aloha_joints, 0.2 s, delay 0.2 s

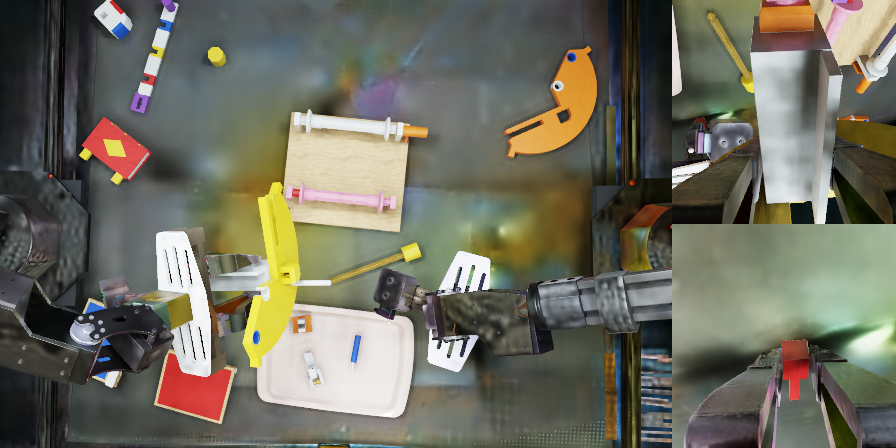R joints 12 12 29 7 63 25, -93 -192 26, -7 -28 -96, 96 -27 1, 13. L joints -20 -13 30 32 53 140, -39 93 200, 26 -51 -82, 96 14 22, 27. Camera -6 -4 846, 4 1 -100, 1 -100 -1
[-0.348, -0.234, 0.517, 0.560, 0.917, 2.435, 0.43, 0.208, 0.207, 0.498, 0.131, 1.101, 0.441, 0.21]

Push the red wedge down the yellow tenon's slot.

[-0.348, -0.234, 0.517, 0.560, 0.917, 2.435, 0.00, 0.196, -0.021, 0.379, -0.016, 1.029, 0.315, 0.00]
